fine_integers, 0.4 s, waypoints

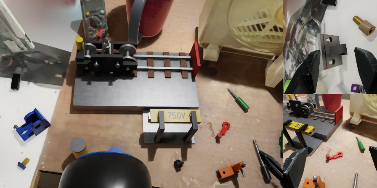R 163 -358 158, 86 46 -25, 45 -89 -7, 82. L 249 362 108, 73 -22 -64, -68 -29 -68, 42. Camera -3 -2 716, 46 -10 -88, -5 -99 9
16308,-35765,15803,-21952,-4692,-16767,8220,24853,36158,10755,-19978,16429,-11156,4228

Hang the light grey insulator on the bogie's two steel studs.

16308,-35765,15804,-21952,-4692,-16767,8220,24870,35832,9655,-15455,18847,-7648,4160
